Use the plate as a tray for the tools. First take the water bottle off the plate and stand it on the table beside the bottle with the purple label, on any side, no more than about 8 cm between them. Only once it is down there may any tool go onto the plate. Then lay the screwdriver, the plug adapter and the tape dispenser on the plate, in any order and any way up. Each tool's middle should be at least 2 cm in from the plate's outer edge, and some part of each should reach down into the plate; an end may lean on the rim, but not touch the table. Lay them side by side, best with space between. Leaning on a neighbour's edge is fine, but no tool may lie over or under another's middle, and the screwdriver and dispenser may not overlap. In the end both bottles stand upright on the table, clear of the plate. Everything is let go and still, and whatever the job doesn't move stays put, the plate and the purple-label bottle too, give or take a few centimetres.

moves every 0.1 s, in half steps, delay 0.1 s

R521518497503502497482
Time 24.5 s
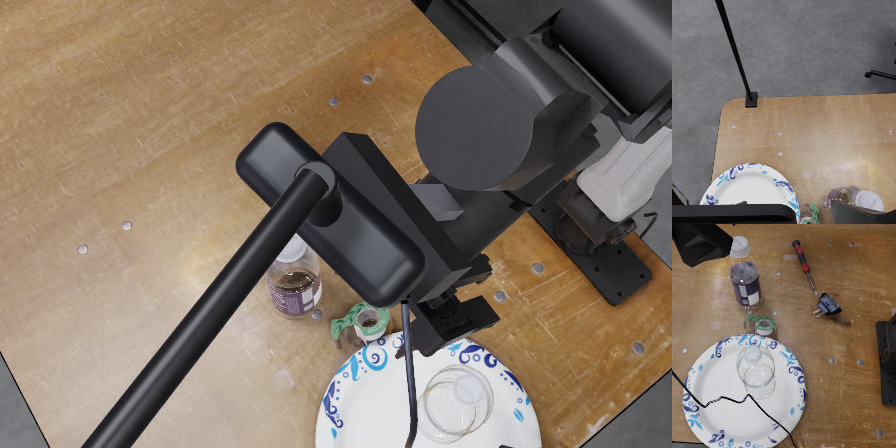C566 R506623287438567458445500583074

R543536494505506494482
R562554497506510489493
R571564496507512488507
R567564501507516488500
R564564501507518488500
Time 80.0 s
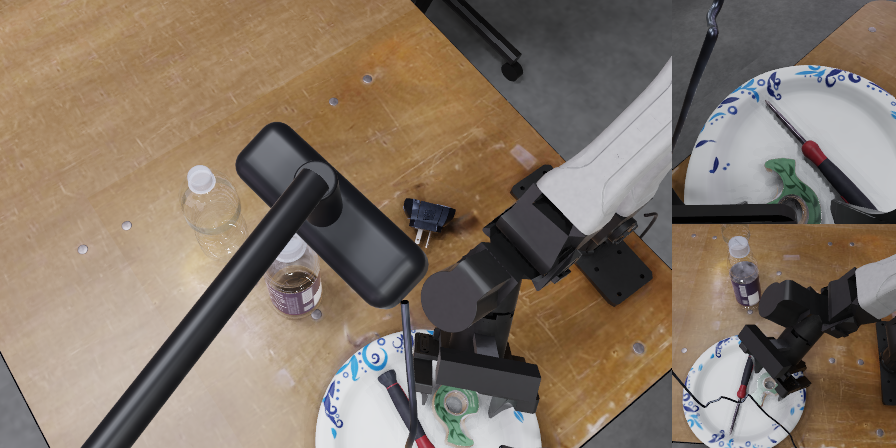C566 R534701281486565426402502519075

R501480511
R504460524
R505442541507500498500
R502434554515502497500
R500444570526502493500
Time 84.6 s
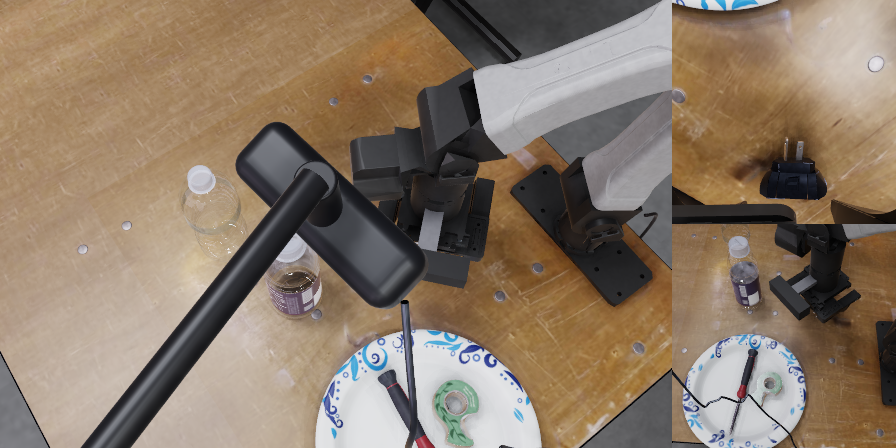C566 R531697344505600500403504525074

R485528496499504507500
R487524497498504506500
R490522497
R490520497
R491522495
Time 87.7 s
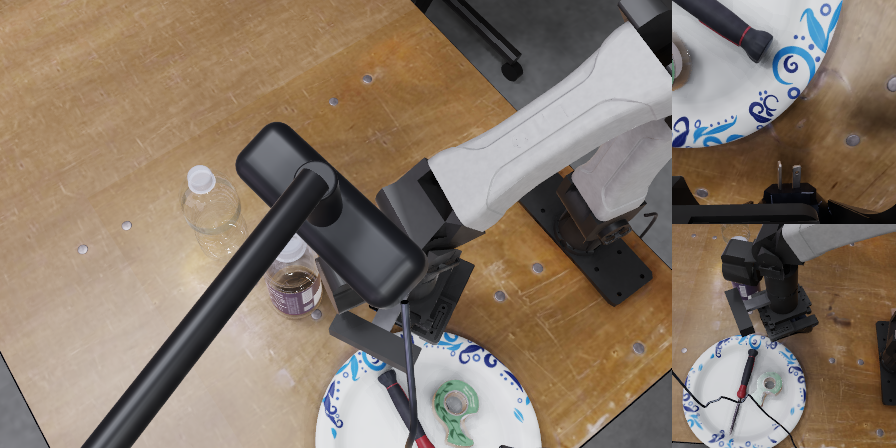C566 R525697320504600502413502549063

R471492406498544506490
R472490408498544506490
R475486407499544504490
R475484407500542503490
R480480408500542500490
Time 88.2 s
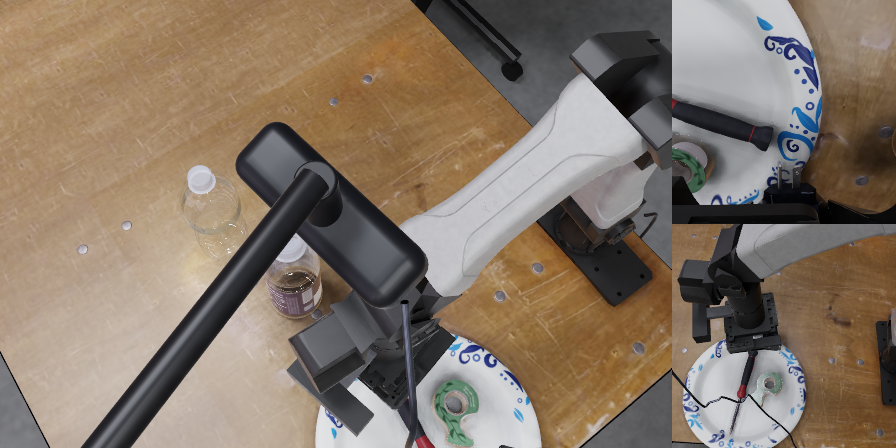C566 R519697303501600501427500569063

R481478412501542498490
R484476415501540498490
R494482444503530497490
R498496452503526497490
R500508459504524495490
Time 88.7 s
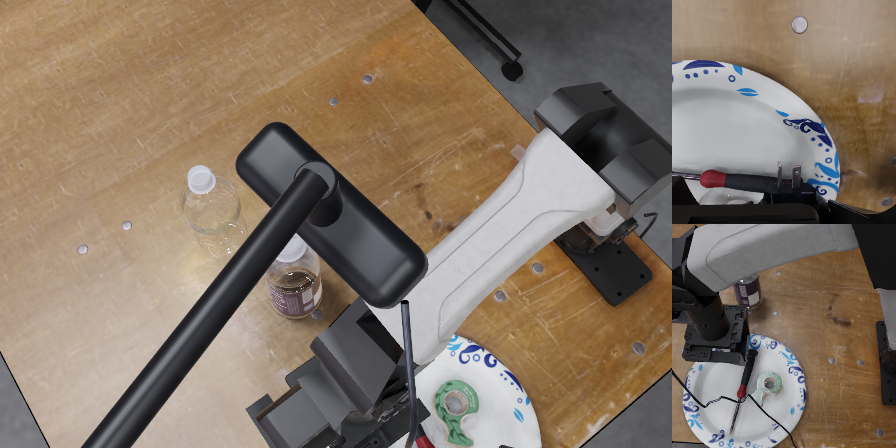C566 R514694286500600500445500584063

R496514455503522497490
R496508463501516498490
R497508472500510500490
R496510476
R495514478
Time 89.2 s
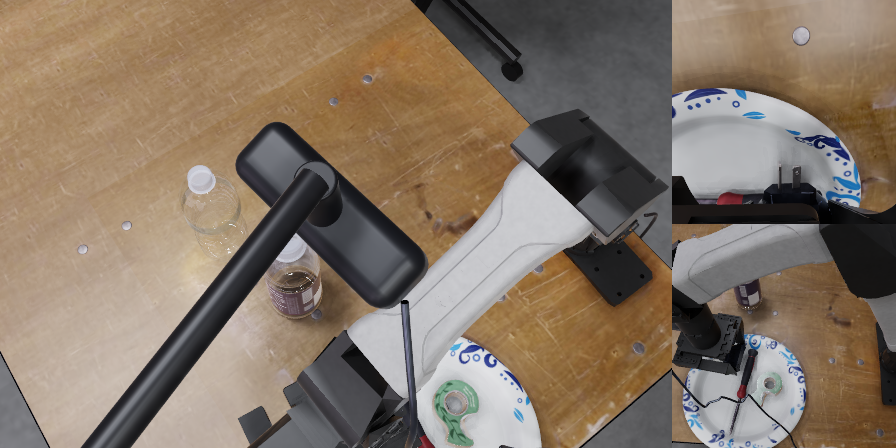C566 R514698281502600502454499589063

R493516476
R492514475
R492512475
R492512475
R492512475
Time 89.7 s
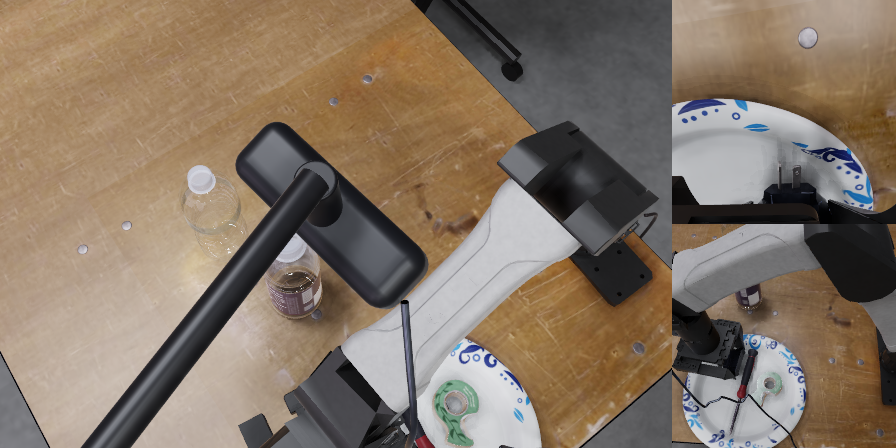C566 R514702280503600502455499589063

R492508478
R492502481
R493498484
R494496485
R494496485
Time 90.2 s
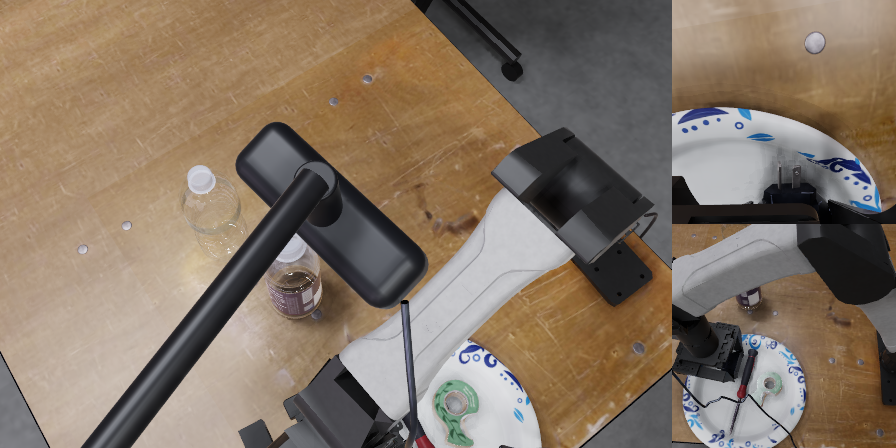C566 R513703279503600502455499589063

R494496485
R495496488
R496498492
hold
hold
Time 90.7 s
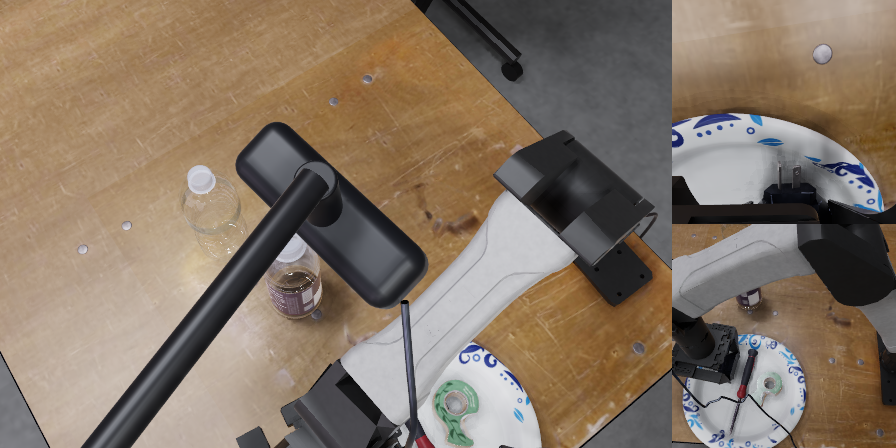C566 R512702277501600501454500589063

hold
hold
hold
R502500501502500501514
R502498501502500501511
R502498501502500501510
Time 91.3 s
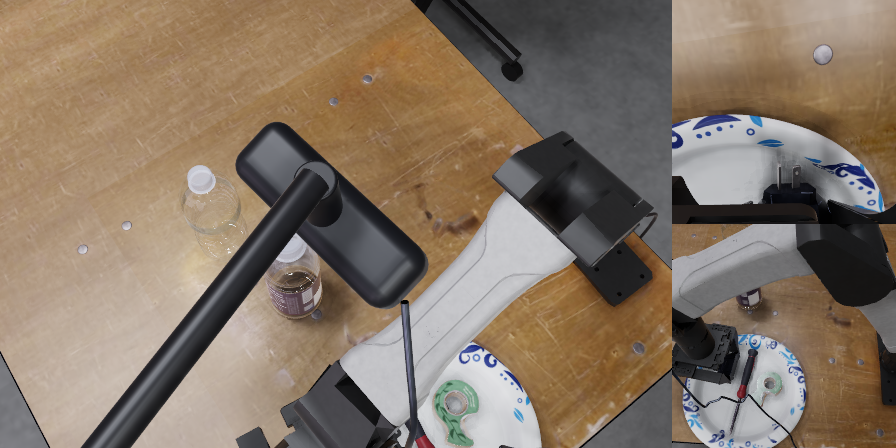C566 R513703277501600501454500589076

hold
R503474505
R505450509
R509430518498502506500
R514414524493504512500
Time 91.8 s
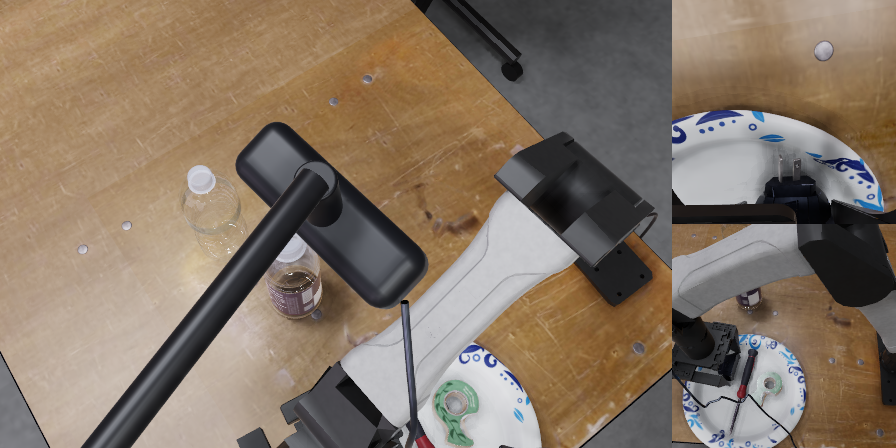C566 R513700277502600502454499589074

R523414542488506521500
R533426558488508524500
R539446563490510525500
R533456558490512528500
R530458548487512531500
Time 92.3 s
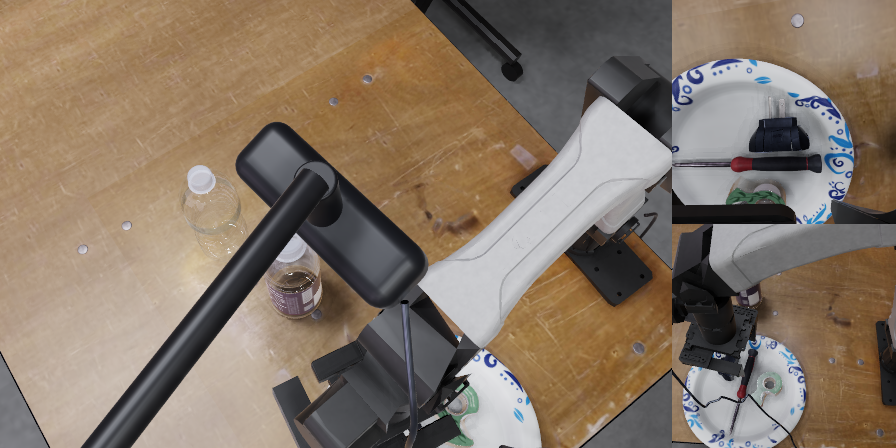C566 R522687286490599495456500590074

R530454543488512534500
R533450535488512534500
R537450530489512532500
R541452531489512530500
R542454537490512528500
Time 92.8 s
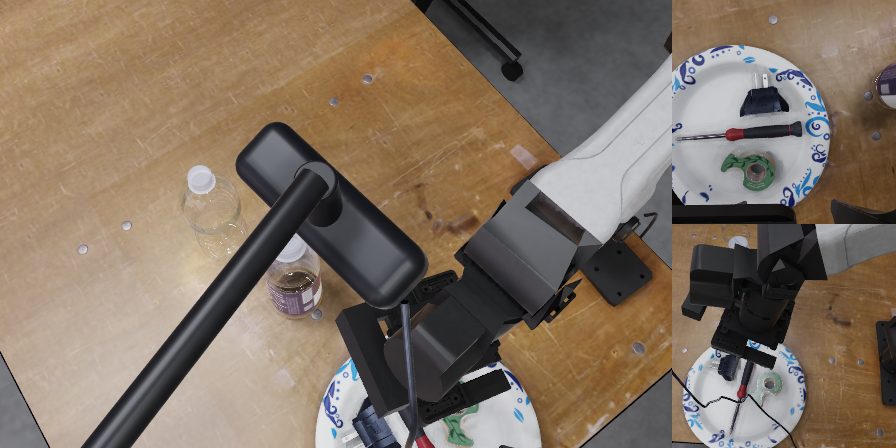C566 R530677292471595487461501592074

R526470532494512521500
R514488524500508513500
R505504519505506504500
R504512517506504499500
R504510514506504499500
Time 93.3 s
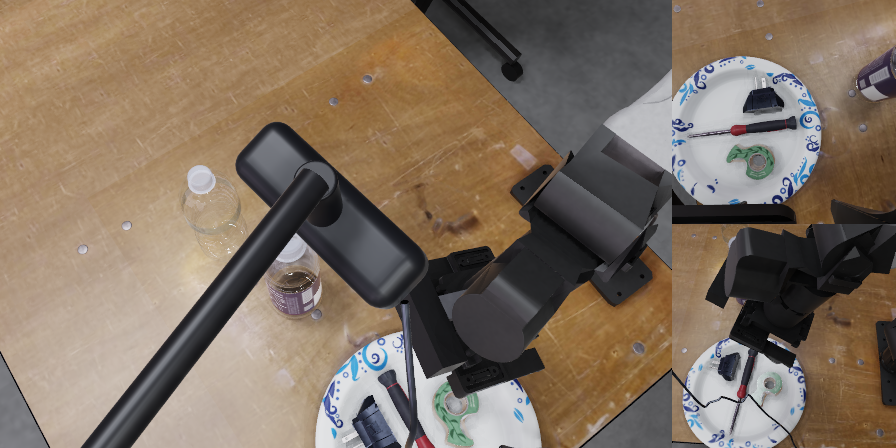C566 R533672295461591484465501594074

R504510514
R505508512
R504504508
R503500505
hold
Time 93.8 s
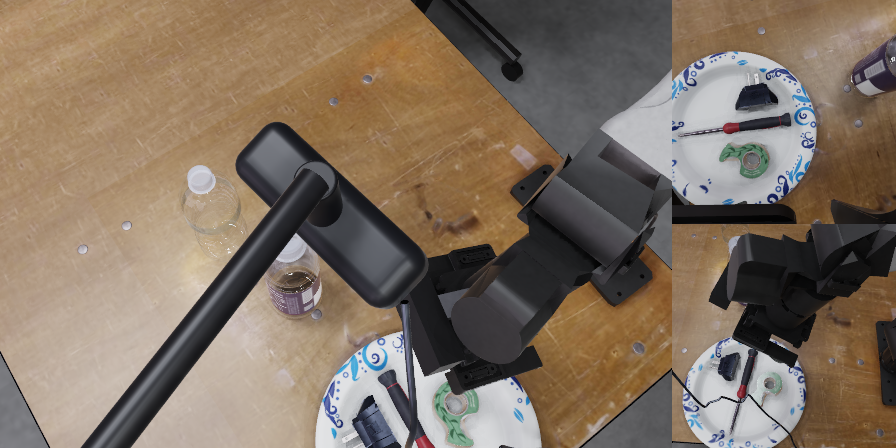C566 R533673296462591487467499594074

hold
hold
hold
hold
hold
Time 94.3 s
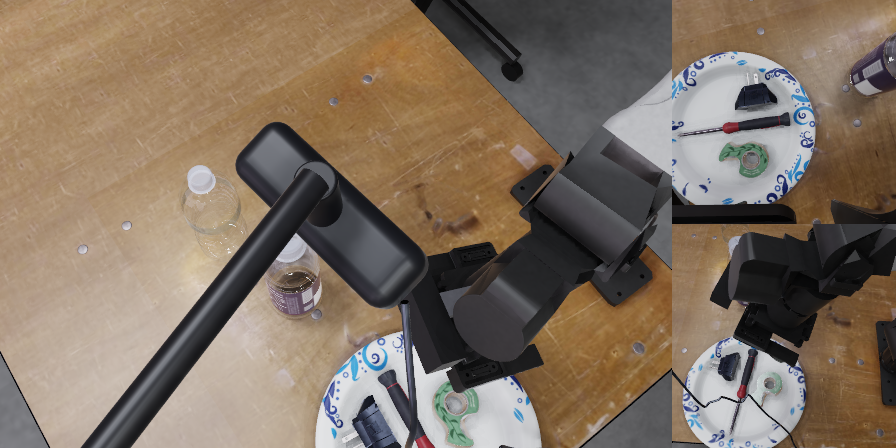C566 R533673297461591487467499594074

hold
hold
hold
hold
hold
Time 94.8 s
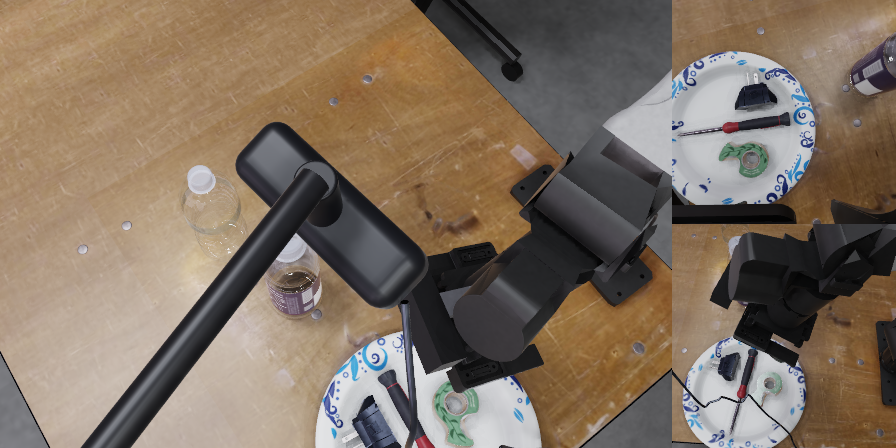C566 R533673297461591487467499594074

hold
hold
hold
hold
hold
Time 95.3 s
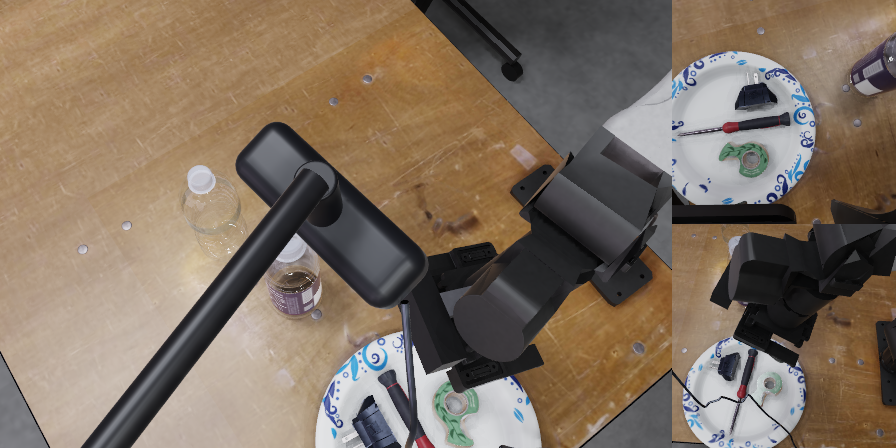C566 R533673297461591487466499594074

done
